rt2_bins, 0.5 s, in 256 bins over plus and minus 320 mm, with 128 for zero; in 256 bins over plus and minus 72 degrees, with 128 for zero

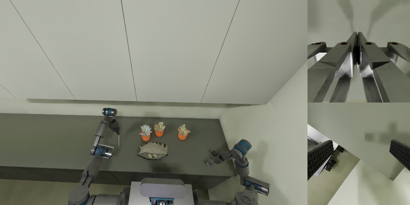R 341 -401 208, 23 4 -97, 58 -81 10, 92. L 606 422 88, -1 -10 -99, 8 -99 10, 0. Camera -41 18 1283, 67 4 -74, 5 -100 -1

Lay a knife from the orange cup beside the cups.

0 128 128 128 128 128 128 3 134 130 120 119 120 129 255
